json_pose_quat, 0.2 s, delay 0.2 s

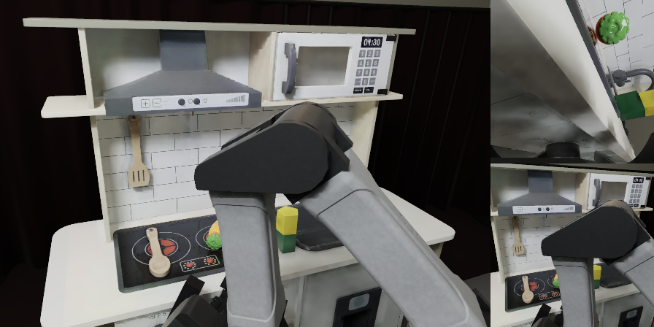R 297 99 -59, 85 -49 -21, -3 -43 90, 56. Camera -153 330 412, 86 -34 -37, -36 -93 3
{"arm": {"position": [0.297, 0.099, -0.059], "rotation": [0.473, 0.736, 0.249, 0.415], "gripper": 0.056}}

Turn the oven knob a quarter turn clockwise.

{"arm": {"position": [0.297, 0.102, -0.066], "rotation": [0.463, 0.741, 0.261, 0.411]}}
